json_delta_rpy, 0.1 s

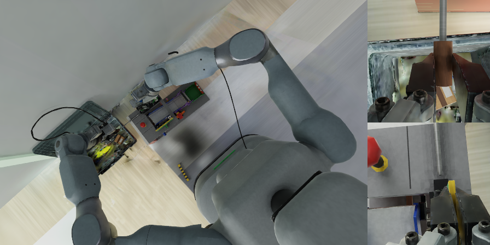R 537 142 288, 4 50 -87, 100 -8 0, 4. L 546 319 247, -3 -35 -94, -100 8 0, 13. Camera 294 68 1283, 4 -4 -100, -68 -74 0

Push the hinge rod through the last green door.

{"right": {"grip": 0.00}, "left": {"position": {"x": -0.9, "y": -2.9, "z": 0.2}, "rotation": {"roll": -0.2, "pitch": -0.1, "yaw": -0.1}, "grip": 0.00}}
